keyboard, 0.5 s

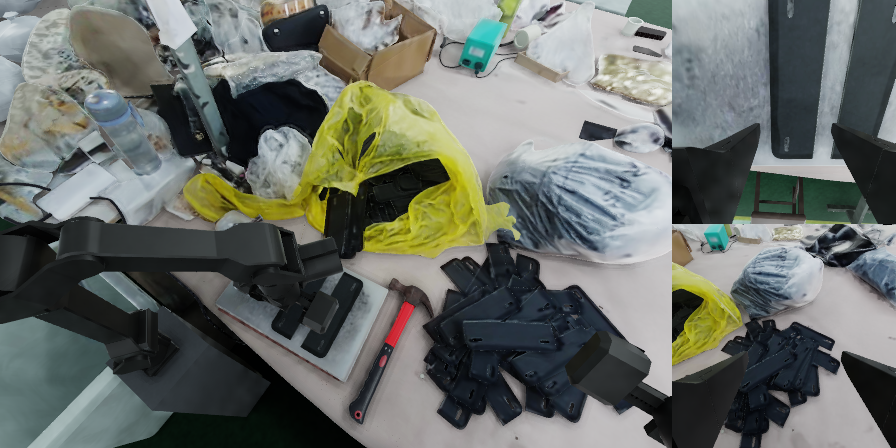R 353 391 51, 43 63 64, 83 0 -56, 86. L -88 625 195, 4 100 3, 89 -2 -46, 66. Camera 681, 0 85 52, 100 0 0

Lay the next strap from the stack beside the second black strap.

L> d7 r17 w14 i1 q4 l3 x1
